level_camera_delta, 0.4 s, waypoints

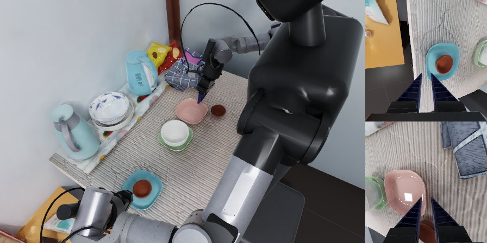R 84 862 778, -34 92 -17, 50 34 80, 26. L -200 823 239, 3 92 38, 49 -35 80, 25. Camera 894, 0 80 60, 100 0 0

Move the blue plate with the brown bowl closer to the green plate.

R571458493493495490499 L502538516500500500501
